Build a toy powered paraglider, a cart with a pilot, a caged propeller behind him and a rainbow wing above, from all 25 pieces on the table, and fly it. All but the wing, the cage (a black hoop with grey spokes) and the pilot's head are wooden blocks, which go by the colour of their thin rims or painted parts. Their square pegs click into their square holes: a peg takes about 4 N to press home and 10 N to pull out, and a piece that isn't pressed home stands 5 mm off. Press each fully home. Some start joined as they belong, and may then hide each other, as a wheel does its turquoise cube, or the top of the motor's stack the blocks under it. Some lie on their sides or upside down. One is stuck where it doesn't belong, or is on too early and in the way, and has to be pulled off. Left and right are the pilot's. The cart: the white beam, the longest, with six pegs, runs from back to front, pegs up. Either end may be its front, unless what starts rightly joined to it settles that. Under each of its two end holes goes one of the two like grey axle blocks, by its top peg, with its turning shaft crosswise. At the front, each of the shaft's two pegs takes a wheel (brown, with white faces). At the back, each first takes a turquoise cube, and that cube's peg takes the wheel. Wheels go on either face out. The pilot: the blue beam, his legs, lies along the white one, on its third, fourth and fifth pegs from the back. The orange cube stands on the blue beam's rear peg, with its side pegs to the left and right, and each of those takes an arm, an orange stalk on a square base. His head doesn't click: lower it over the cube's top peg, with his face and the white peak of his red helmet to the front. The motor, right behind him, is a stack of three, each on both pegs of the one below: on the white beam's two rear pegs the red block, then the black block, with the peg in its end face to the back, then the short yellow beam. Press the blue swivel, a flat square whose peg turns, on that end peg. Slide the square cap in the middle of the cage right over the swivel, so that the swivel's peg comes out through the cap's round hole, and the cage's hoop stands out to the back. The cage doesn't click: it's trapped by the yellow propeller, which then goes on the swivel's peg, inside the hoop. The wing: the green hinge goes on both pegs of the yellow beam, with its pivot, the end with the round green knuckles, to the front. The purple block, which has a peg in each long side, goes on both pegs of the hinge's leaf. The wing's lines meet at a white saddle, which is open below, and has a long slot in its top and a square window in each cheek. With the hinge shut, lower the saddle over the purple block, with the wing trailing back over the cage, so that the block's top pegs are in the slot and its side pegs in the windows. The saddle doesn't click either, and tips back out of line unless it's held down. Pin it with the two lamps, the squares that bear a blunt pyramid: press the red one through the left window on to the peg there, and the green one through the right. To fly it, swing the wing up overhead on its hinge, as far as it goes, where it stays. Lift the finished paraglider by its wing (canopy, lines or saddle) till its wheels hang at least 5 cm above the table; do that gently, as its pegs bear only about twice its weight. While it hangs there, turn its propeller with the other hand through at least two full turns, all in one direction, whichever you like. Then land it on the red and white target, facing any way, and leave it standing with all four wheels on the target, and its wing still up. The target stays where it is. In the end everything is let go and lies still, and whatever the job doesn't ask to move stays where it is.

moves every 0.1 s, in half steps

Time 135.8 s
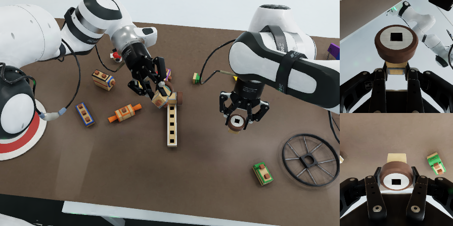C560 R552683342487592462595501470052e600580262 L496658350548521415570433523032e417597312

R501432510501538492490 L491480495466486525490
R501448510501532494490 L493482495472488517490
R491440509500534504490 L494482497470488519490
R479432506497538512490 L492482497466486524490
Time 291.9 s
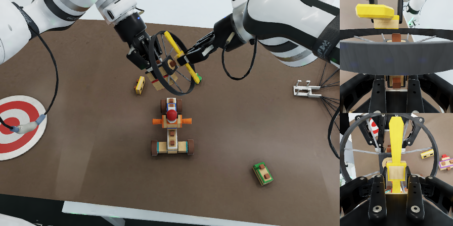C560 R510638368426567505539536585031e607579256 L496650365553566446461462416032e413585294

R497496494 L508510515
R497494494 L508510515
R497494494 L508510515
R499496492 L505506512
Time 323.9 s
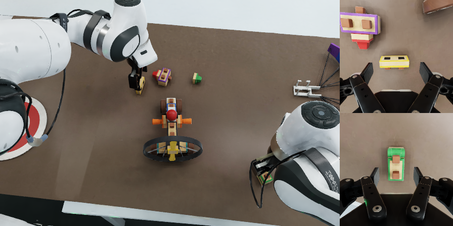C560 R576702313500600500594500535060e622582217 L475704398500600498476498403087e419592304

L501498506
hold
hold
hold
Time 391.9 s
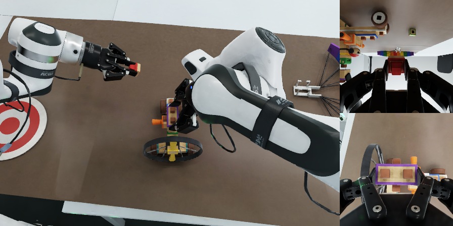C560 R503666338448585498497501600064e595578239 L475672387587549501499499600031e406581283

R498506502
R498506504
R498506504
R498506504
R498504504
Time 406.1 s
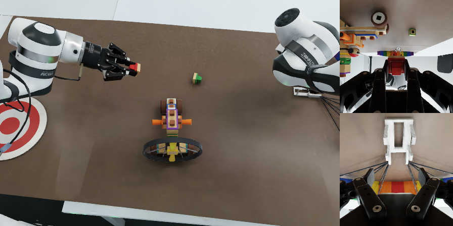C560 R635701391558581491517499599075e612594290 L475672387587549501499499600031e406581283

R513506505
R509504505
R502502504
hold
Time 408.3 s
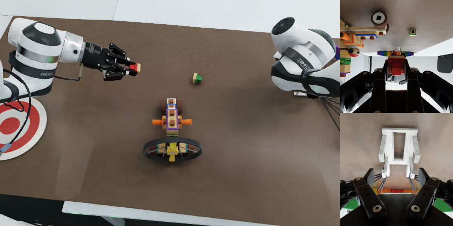C560 R637710391559580488516503599075e613598295 L475672387587549501499499600031e406581283

R496528504506502501500
R496522504508502501500
R496516504508502501500
R496512502508504501500
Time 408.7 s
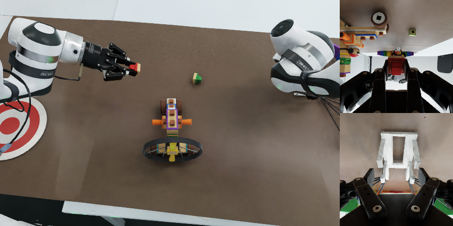C560 R638712392559580489515503599075e613599296 L475672387587549501499499600031e406581283

R496510502506504501500
R496510502506504501500
R496510500
R498508498504502502460
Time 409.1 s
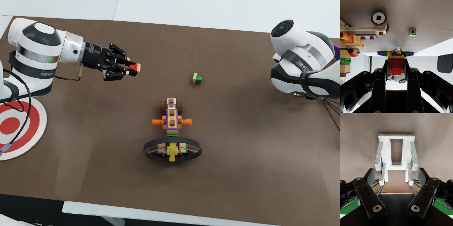C560 R637713392559580489517501599075e613599296 L475672387587549501499499600031e406581283

R498504498502500500460
R500500498500500500460
R500498498500500500460
R500498500500500500460
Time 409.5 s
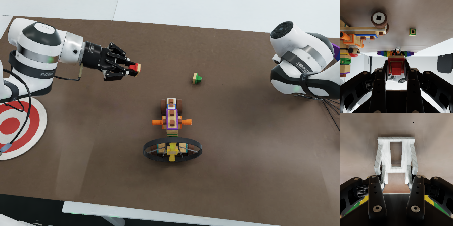C560 R637714392559580490517500599043e613599296 L475672387587549501499499600031e406581283

R500498500500500500460
R500498500500500500460
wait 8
R500488500
R500480500
R498464498500500504490
R494448499501498508490
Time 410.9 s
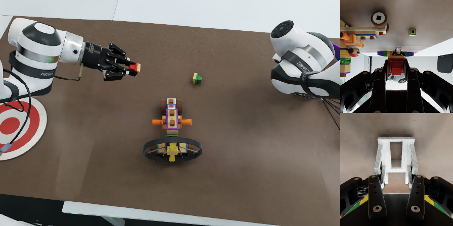C560 R637712393559580491517499599043e613598295 L475672387587549501499499600031e406581283

R486432497500498518490
R477422492499496528490
R467414489498494540490
R463410488499492548490
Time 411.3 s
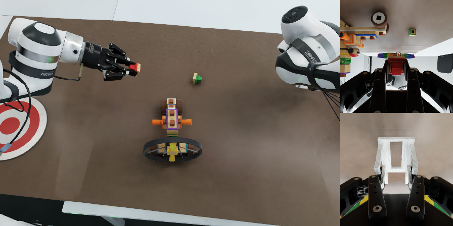C560 R634704393552585492517499599043e613595291 L475672387587549501499499600031e406581283

R458412486499492554490
R456416484500490556490
R454424485500490556490
R450430487502490556490
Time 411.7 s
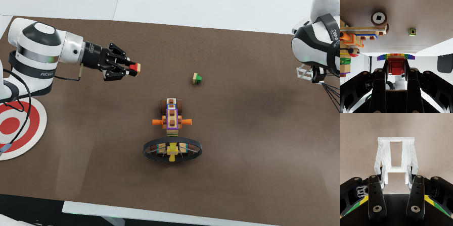C560 R629691393528596493514503599043e615589283 L475672387587549501499499600031e406581283

R449434491502490556490
R449436493502490556490
R449436493502490556490
R449436491500488556490
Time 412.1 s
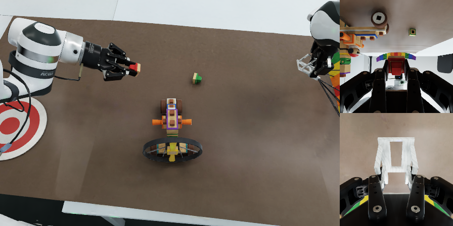C560 R622682392499600495510505599043e617586278 L475672387587549501499499600031e406581283

R447438491500488556490
R445438493502488558490
R445442493502488558490
R445444493504488558490
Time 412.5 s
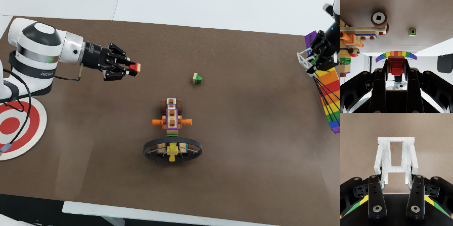C560 R616677391476597495506506600043e618586277 L475672387587549501499499600031e406581283

R445448495504488560490
R443452498504488560490
R444458502504488560490
R444464506504488562490
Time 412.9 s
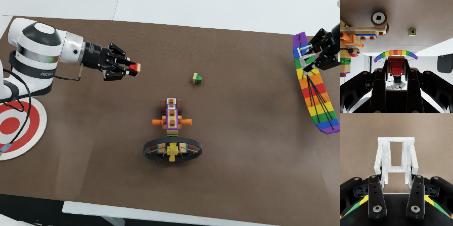C560 R609671389450586495501507600043e621586277 L475672387587549501499499600031e406581283

R445472510506488562490
R445476514506490564490
R447482513506490564490
R447484513506490564490
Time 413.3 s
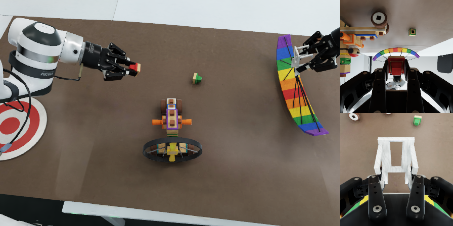C560 R602670388429570493497506600043e625589279 L475672387587549501499499600031e406581283

R453488515508490559490
R459488514509492553490
R469488515508492543490
R475486515508494537490
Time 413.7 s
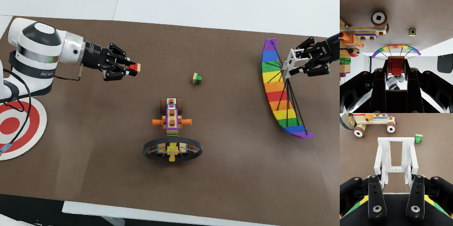C560 R597673388417555492493505600043e630592283 L475672387587549501499499600031e406581283

R482486516509496527490
R487488515508496521490
R489488515508498517490
R487494515508498515490
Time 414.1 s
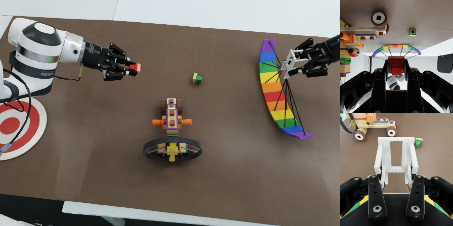C560 R596673388415552491493504600043e631593284 L475672387587549501499499600031e406581283

R487500515508498515490
R487504515508498515490
R487506515508498515490
R487506515508498515490
R487506515508498515490
R487506515508498515490
R487506515508496515490
R487506513510496515490
R487506515508496515490
R485506516508498515490
R485506516508498515490
R497506506507498513490
R506506499507498513490
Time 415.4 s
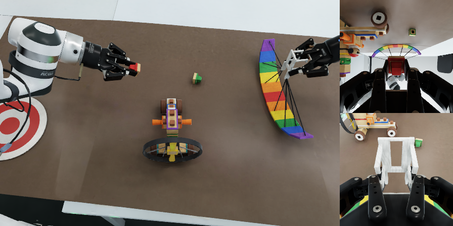C560 R597673388415552491492504600043e631593284 L475672387587549501499499600031e406581283

R513506493507500513490
R519504488507500513490
R517504488507500511490
R511502491505500510490
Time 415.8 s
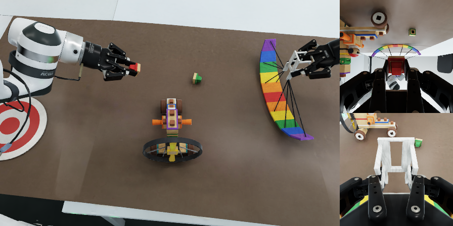C560 R599674387414550492492502600043e632594284 L475672387587549501499499600031e406581283

R505502493505500510540
R499500494503498510540
R499500494503498510540
R500498496505498510537
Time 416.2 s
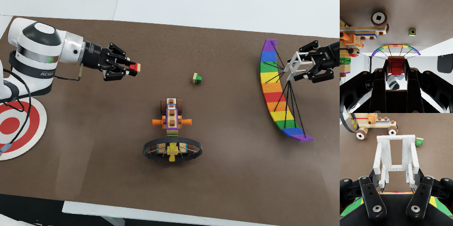C560 R599675386414550492492503600070e632594284 L475672387587549501499499600031e406581283

R500492500505498508524
R498488504505500508511
R495486507503500506500
R493490507
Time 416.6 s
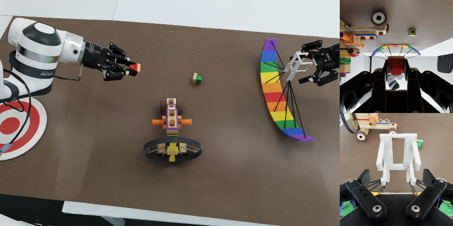C560 R600675386412547493492501600087e633594284 L475672387587549501499499600031e406581283

R494494505
R496496504
R500498504
R502498504
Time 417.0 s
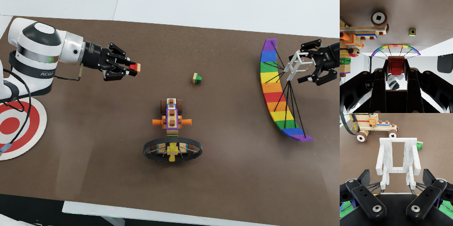C560 R599674386412547493492500600087e633594284 L475672387587549501499499600031e406581283

R502500504
R508496503502500496500
R514492503501500492500
R526486503502500482500
R534480501501500472500
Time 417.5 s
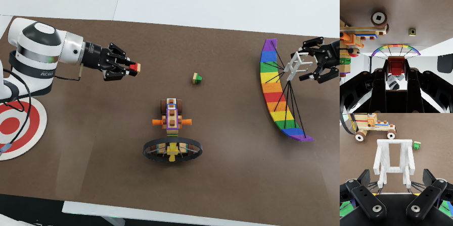C560 R600672388413548494492499600087e633593283 L475672387587549501499499600031e406581283

R542474496500500456500
R543466492500502444500
R535460490502502436500
R525456491503504431500
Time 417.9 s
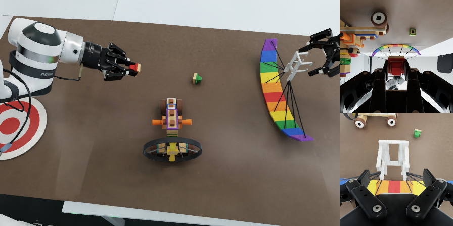C560 R606668388424564493490499600087e630591281 L475672387587549501499499600031e406581283

R515454490503504429500
R511454489503504429500
R507460489503506431500
R503464490505506433500
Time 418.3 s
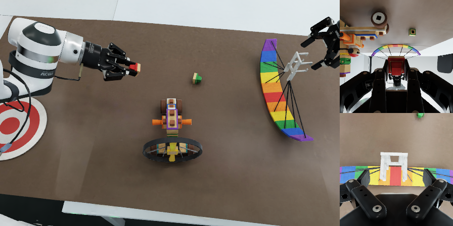C560 R606662388446584494490501599087e621586275 L475672387587549501499499600031e406581283

R499468490505506433500
R495468488508506435500
R489470489508506435500
R485468487510504435500
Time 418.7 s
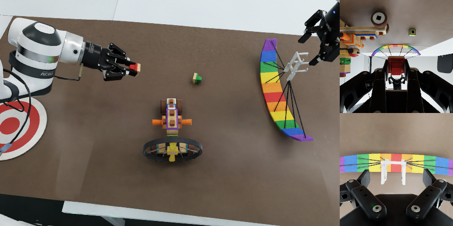C560 R603658388472596495490502599087e615583271 L475672387587549501499499600031e406581283

R483476488510504435500
R481480488512504435500
R481488488512504437500
R481492490514504436500
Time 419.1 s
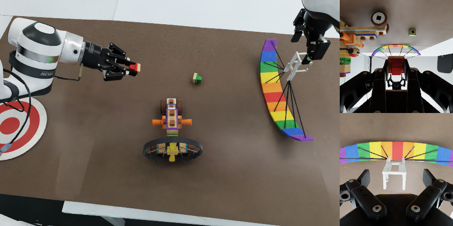C560 R599657388498600496490504599087e610582270 L475672387587549501499499600031e406581283

R481494490514502436500
R481494490514502438500
R479496490512502439500
R481498492512502439500
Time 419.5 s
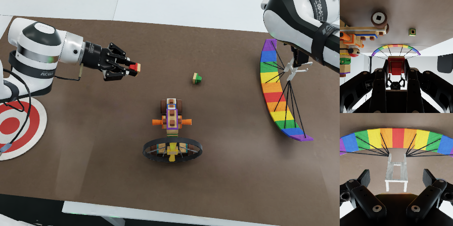C560 R594658386530595500491503600087e606583270 L475672387587549501499499600031e406581283

R482508498512502439500
R484516504512502440500
R487522507512500440500
R489524511512500440500
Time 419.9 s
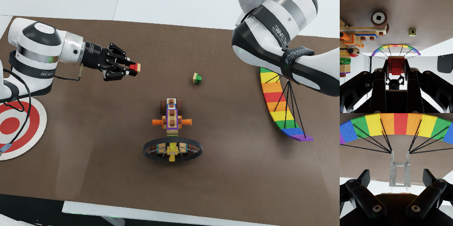C560 R592661384553584502492503600087e603584274 L475672387587549501499499600031e406581283

R491522513512500440500
R491518515512500440500
R494516517512498442500
R498516520512498442500
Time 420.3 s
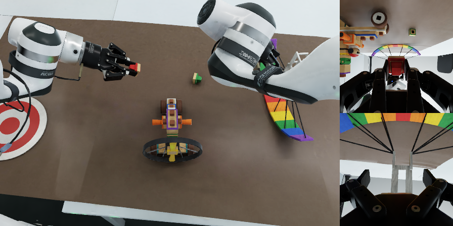C560 R591667383575566503493504600087e599589282 L475672387587549501499499600031e406581283

R504514522514498444500
R506510521515498446500
R504504522514498456500
R502496522513496465500
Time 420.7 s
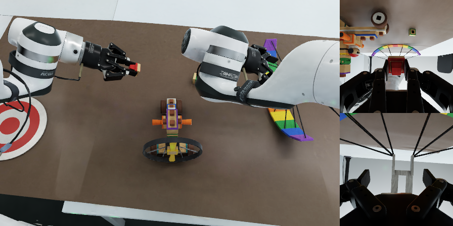C560 R593672383590543503494505600087e594596291 L475672387587549501499499600031e406581283

R504490522513496471500
R506486521513496471500
R502482520514496477500
R502482520514494480500
